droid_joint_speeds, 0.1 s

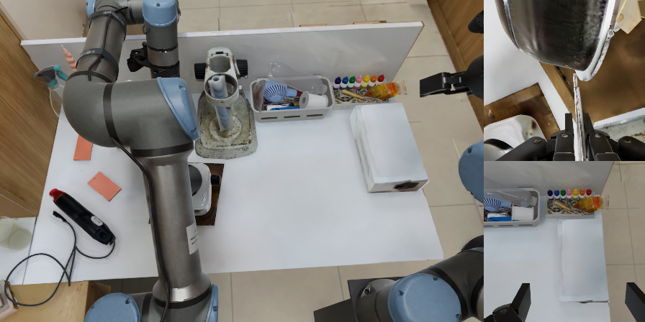R joints -72 -54 -113 -78 83 16, 369 -363 401, 45 1 -89, -1 -100 -2, 87. L joints -87 -142 -51 -276 -98 121, 544 233 115, -32 11 -94, 81 -48 -34, 10. Camera -31 48 954, 44 -2 -90, -6 -100 -1

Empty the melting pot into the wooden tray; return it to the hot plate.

[0.00, 0.00, 0.00, 0.00, 0.00, 0.00, 0.00, 0.05, 0.42, -0.47, 0.39, 0.08, -0.04, 1.00]
